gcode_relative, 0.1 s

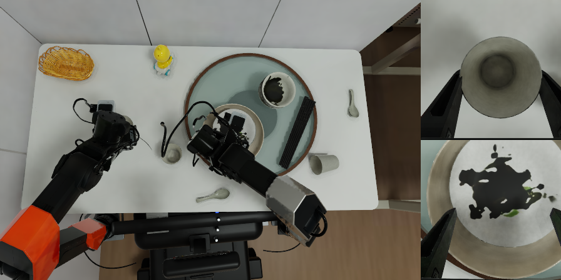R 294 -91 99, 54 -19 -82, -34 -94 0, 87. L 309 226 138, 57 1 -82, 1 -100 0, 66. Camera 150 7 853, 17 -5 -98, -1 -100 5

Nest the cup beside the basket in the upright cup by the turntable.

T1 G91 G1 X0.6 Y-11.1 Z-0.5 A0.1 B-0.1 C-2.2 S88.7
T2 G91 G1 X-10.4 Y-5.7 Z2.8 A0.0 B-0.1 C0.2 S24.7
